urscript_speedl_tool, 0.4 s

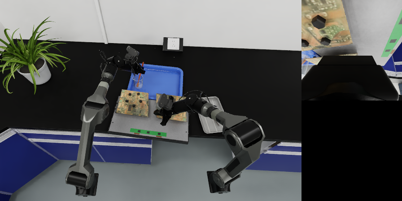R 40 772 455, -66 71 23, -30 2 -95, 0. L -48 742 742, 57 66 50, -74 14 66, 8. Camera 866, 1 82 57, 100 -1 0

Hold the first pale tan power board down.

speedl(in_tool([0.000, 0.000, 0.000, 0.00, 0.00, 0.00]), a=5) # right
rq_move(255) # right
speedl(in_tool([-0.088, -0.024, -0.094, -0.04, -0.20, 0.07]), a=5) # left
rq_move(255) # left
